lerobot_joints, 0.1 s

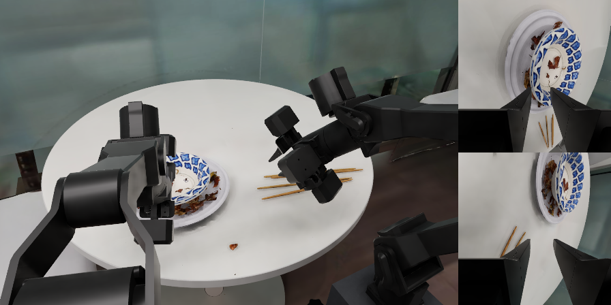R joints 2 57 32 -24 -17 -108, 276 -145 126, 62 31 -72, 64 32 70, 30. L joints -18 76 46 -22 5 -84, 324 80 101, 56 -27 -78, 71 -34 62, 25. Camera -172 189 558, 72 -36 -59, -45 -90 0
{"right_j1.pos": 1.8, "right_j2.pos": 56.7, "right_j3.pos": 31.8, "right_j4.pos": -23.6, "right_j5.pos": -16.6, "right_j6.pos": -108.0, "right_grip.pos": 35, "left_j1.pos": -17.9, "left_j2.pos": 75.9, "left_j3.pos": 45.9, "left_j4.pos": -21.8, "left_j5.pos": 4.9, "left_j6.pos": -84.2, "left_grip.pos": 29}

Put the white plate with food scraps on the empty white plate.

{"right_j1.pos": 1.8, "right_j2.pos": 56.7, "right_j3.pos": 31.8, "right_j4.pos": -23.6, "right_j5.pos": -16.6, "right_j6.pos": -108.0, "right_grip.pos": 35, "left_j1.pos": -17.6, "left_j2.pos": 73.9, "left_j3.pos": 47.8, "left_j4.pos": -25.6, "left_j5.pos": 5.3, "left_j6.pos": -83.8, "left_grip.pos": 30}
